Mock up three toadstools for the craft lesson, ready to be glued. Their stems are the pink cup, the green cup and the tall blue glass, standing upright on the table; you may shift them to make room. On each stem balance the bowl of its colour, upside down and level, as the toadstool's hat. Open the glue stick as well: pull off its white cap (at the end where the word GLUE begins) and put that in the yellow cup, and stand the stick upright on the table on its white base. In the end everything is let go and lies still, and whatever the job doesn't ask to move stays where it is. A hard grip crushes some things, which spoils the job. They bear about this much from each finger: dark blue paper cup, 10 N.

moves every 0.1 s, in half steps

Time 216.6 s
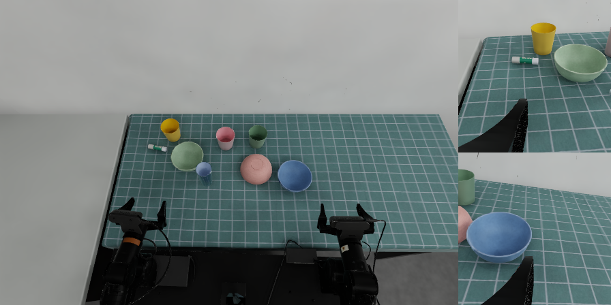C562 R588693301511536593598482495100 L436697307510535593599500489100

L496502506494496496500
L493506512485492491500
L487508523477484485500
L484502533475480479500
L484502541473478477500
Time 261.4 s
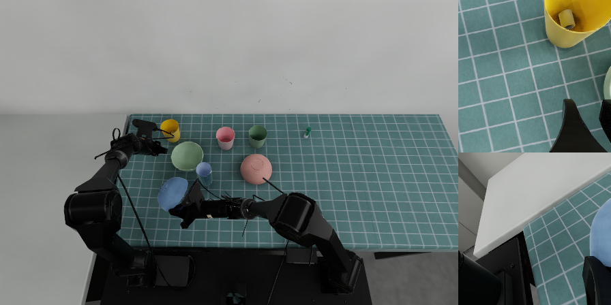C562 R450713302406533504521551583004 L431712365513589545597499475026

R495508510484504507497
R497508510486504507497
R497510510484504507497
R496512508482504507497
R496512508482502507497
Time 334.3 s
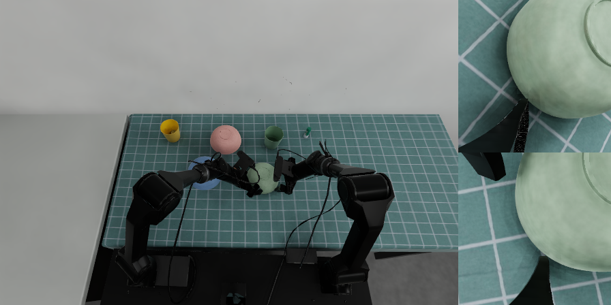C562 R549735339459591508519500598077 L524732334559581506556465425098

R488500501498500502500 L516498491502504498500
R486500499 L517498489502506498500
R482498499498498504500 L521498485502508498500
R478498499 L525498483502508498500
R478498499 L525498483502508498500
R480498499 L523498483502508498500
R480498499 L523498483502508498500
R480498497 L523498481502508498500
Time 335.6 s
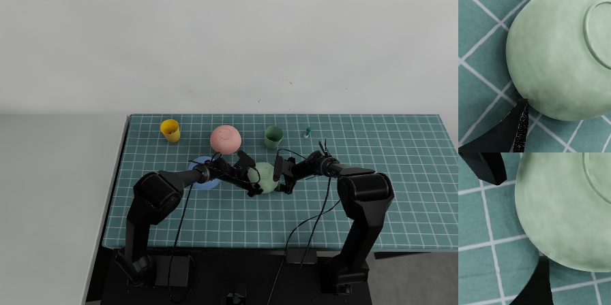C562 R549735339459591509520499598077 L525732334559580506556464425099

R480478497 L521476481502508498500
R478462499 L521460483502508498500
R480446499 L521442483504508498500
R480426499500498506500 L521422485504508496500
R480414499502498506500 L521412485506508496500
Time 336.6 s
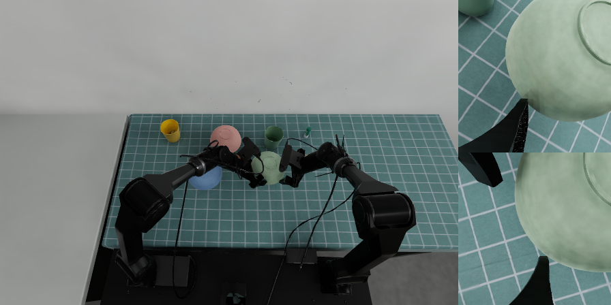C562 R552714340459590515531499595077 L528710337561579507546472416099

R528416541505518512500 L557434525526540495500
R514438533502512508500 L545458516520532497500
R504452546502508508500 L537478526516526499500
R499460562502508508500 L534492538514524499500
R497466560502506508500 L532496532512522499500
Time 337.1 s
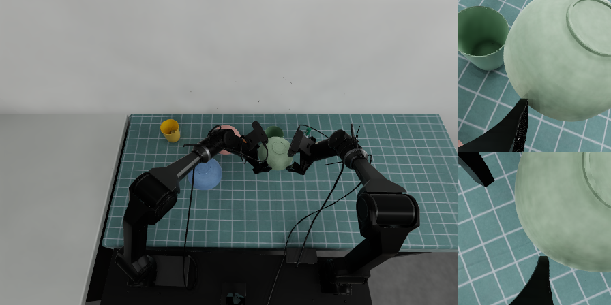C562 R558707350458588521541498591077 L533703350564577509533483407099

R492474567502504508500 L528502537510522499500
R488480573502502506500 L526506543510522499500
R487482565502502506500 L526506533508520500500
R483486563500502506500 L526510531510518497500
R483488561500502506500 L526512529508518498500
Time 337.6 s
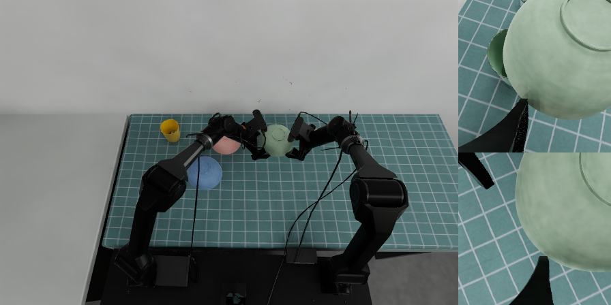C562 R559707364457588522543498590077 L534705364565576510527489404099

R481488561502502506500 L527512527508518498500
R482486543 L526508509506516498500
R482488533 L526508499506514498500
R482490529 L528510493506514498500
R482492529 L528510493506514498500
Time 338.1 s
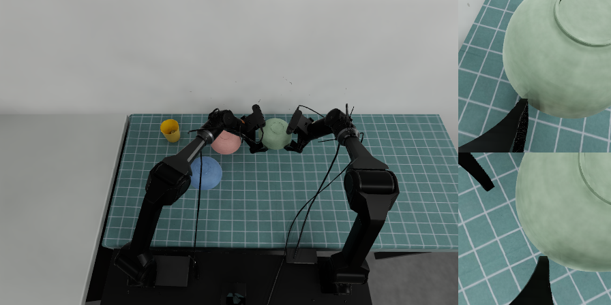C562 R559709371457587523544498590077 L533708371565575511524494403099

R481490525 L528510491506514498500
R481488523 L527506489504512496500
R481486521 L529504486504512496500
R479486521504500506500 L529504486504512496500
R481486521504502506500 L529504486504512496500
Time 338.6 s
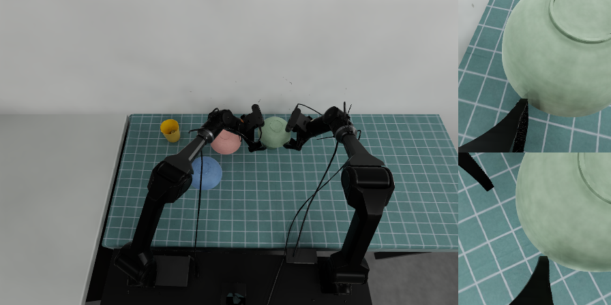C562 R559711375457587522544499590077 L533711375566574512521497402099

R481484519504502506500 L529502484504510496500
R479482515504500506500 L529496480502510496500
R479478511504500506500 L529492478502508496500
R481476511504500506500 L531492476502508496500
R480476509 L531490476502508496500
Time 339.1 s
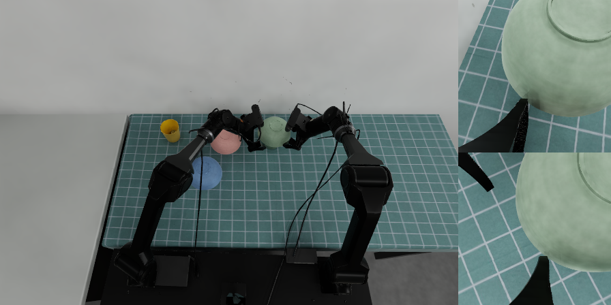C562 R559712376457587522544499590077 L533712376566574512520498402099

R480476509 L531492474500508496500
R480480509 L529492474500508498500
R482484505 L527494475500508498500
R482484505 L527494473498508498500
R482486505 L527494473498508498500
R482486503 L527494473498508498500
R484496503 L528506470498508498500
R486508503 L530518470498508498500
R486524501 L530534470498508498500
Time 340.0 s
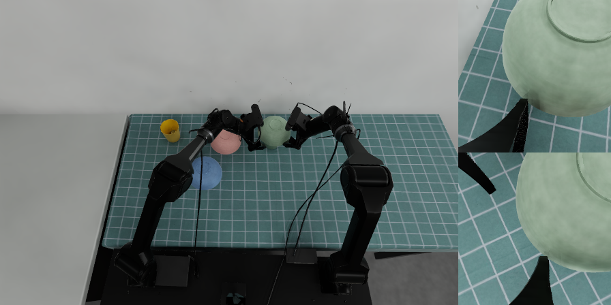C562 R559712376456587523544499590077 L533713376566574513521499402099

R486532501 L530542470498510498500
R486534501 L530542470498510498500
R486520503 L530530470498508500500
R484514503 L528522470498508500500
R484512503 L528520470498508500500
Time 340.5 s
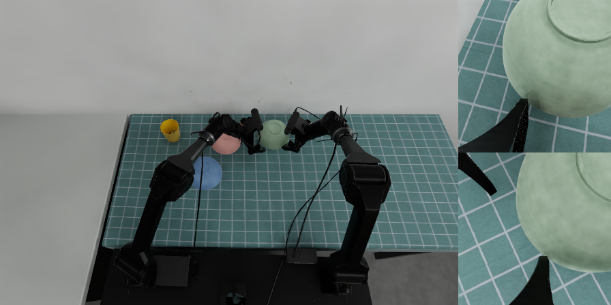C562 R559718376456587523545499589077 L533719377566574513521499402099

R484514503 L528522468498510498500
R484516501 L528524466498510498500
R484514501500498500500 L528524466498510498500
R484512501 L528522468498510500500
R484508503 L528516468498510500500
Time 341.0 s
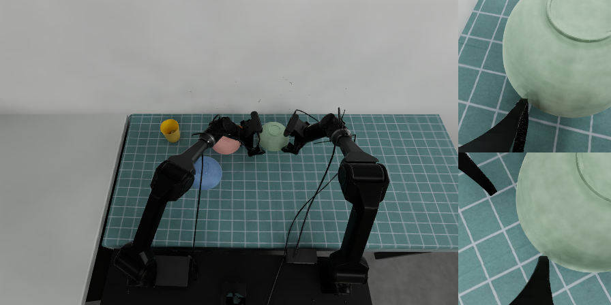C562 R559721376456587522545500589077 L533722376567573513520499402099

R482502503 L528510468498508500500
R482498503 L528506468498508500500
R484496503 L528504468498508500500
R484496503 L526502469498510500500
R482496503 L526502469498510500500
R482496503 L526502469498510500500
R482494503 L528502468498510500500
R484494503 L526502469498510500500
R482504503 L528512468498510500500
R482514503 L526522469498510500500
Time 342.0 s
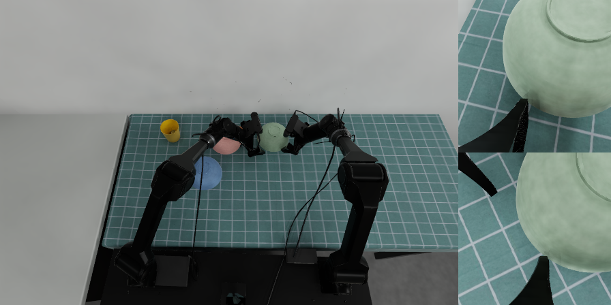C562 R560723376456587522545500589077 L533724377567573514521499402099

R486514503 L521520477498506500500
R490510501 L513512483
R494504500500500500500 L507504490498502500500
R496500500 L504500494
R498500500 L502500498500500500500
R504500496 L498498500
R508498494 L492498502
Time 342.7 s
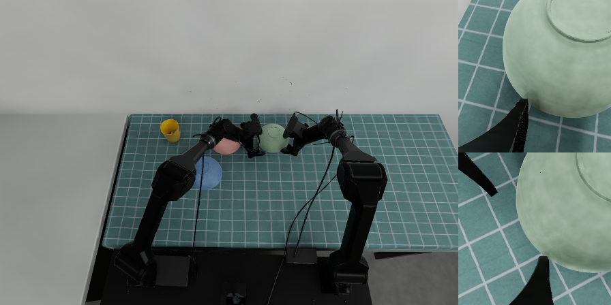C562 R559725376456587522545500589077 L533726377567573514521499402099

R514498491 L488498505
R519496489 L482496505
R520496491 L484496505
R516494493 L484498507
R514496493 L484496509
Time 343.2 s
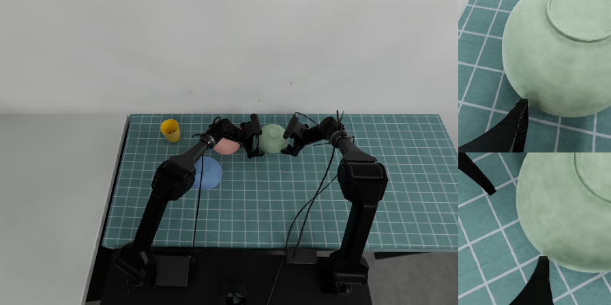C562 R560725376455586523545500589077 L533726376567573512519499402099

R514496493 L484496509
R514496493 L484496509
R514496493 L484496509
R514496495 L484498509
R514498497 L486498509
R510502497 L490500509
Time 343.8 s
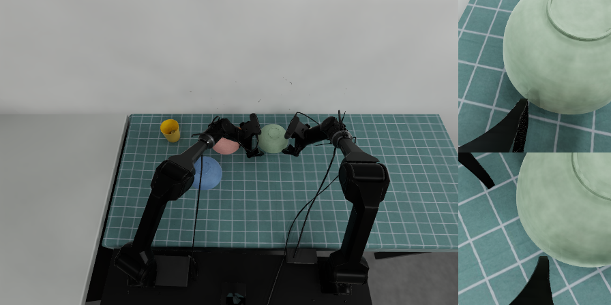C562 R561724375455586523545499589077 L532725376567573512519499402099

R506502498 L494502506
R502502498 L496502504
hold
hold
hold
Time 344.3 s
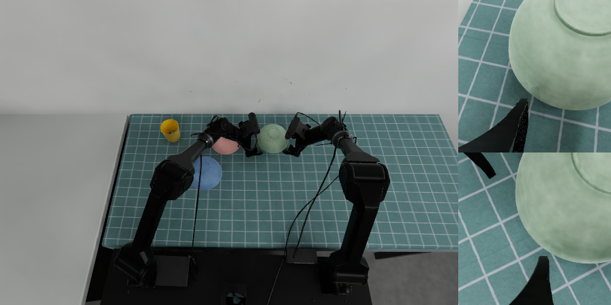C562 R561724375456587523545499589077 L531725377567573513520499402099

hold
R504486496 L496486500
R506472494 L492470500
R517450475502516504500 L479430491500494502500
R526436455504532508500 L469396482498488502500
R529442444505538510518 L465388478498488502500
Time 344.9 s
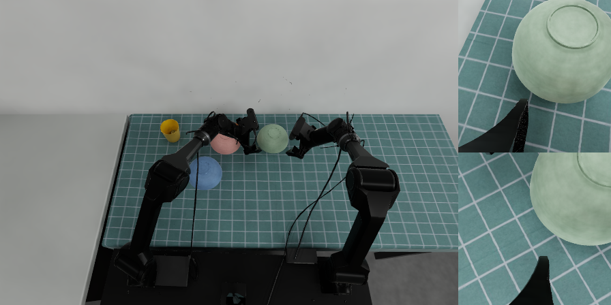C562 R564716368456586526551500586081 L528714375566574514522499403099

R529452450507540510518 L467400476498490502500
R529462452506538508510 L469418474498492502500
R529468448506536508507 L466428472496490502500
R529470448506536506506 L468430472498490502500
R528474454506532506500 L473436475498490502500
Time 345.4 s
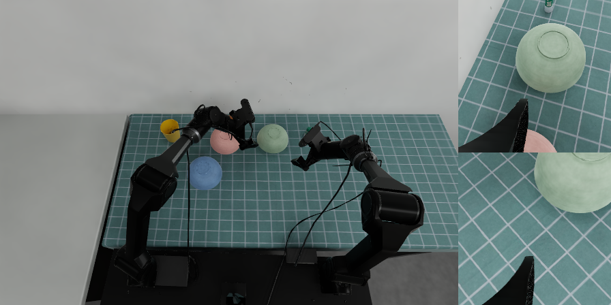C562 R569708356459583538569501573099 L522696370564575518528500404099

R522480467506526504500 L479450481498492502500
R519482475506524504500 L483460485498492502500
R517486479504522504500 L485470485498492500500
R515486481504522504500 L487474487498494500500
R515490485504520502500 L491476488498494500500
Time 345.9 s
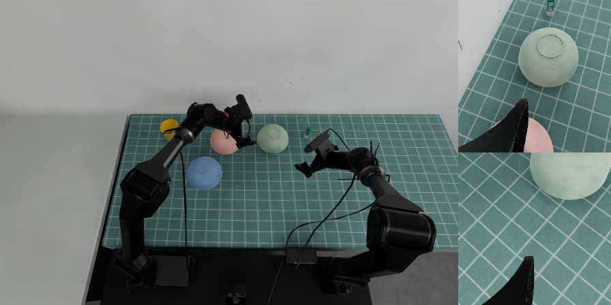C562 R572705349463581545577500564099 L519687367562575521532500405099

R513492489504518502500 L493480490
R514492493502516502500 L494482492
R512494493502514502500 L495484490498496500500
R512494493502514502500 L496486492
R512494491502512502500 L496484492498494500500
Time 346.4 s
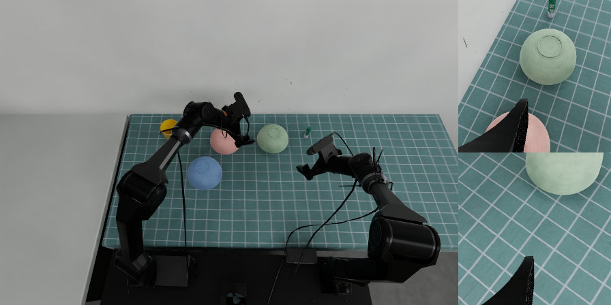C562 R573703346465581548581500558099 L517683366562576522535500406099

R510496497502512502500 L498488494
R508496502502510502500 L502494494
R506498506502508500500 L504498496
R506500506502506500500 L504500496
R506500506 L506500496
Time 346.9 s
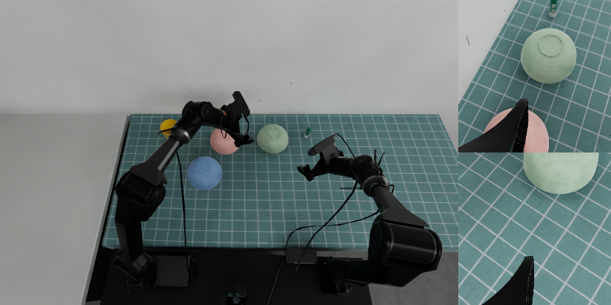C562 R574703345466580549583500556099 L517682366561576523536499407099

R506500506 L506500496
R504500506 L504500498
R504500504
hold
hold
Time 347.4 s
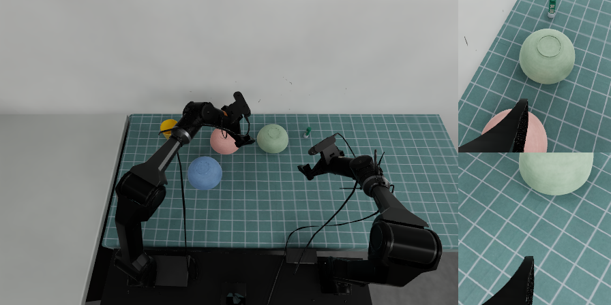C562 R574702346467580550584500555099 L517682365561576523536499407099

hold
hold
hold
hold
hold
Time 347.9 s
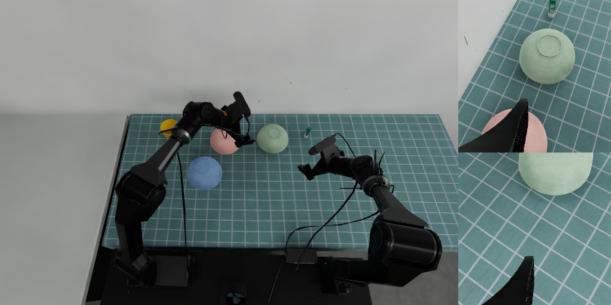C562 R574702346467580550584500555099 L517682365561576523536499407099

hold
hold
hold
hold
hold
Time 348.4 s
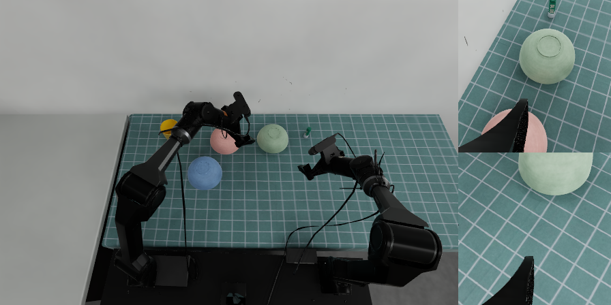C562 R574702346467580550584500555099 L517682365561576523536499407099

done
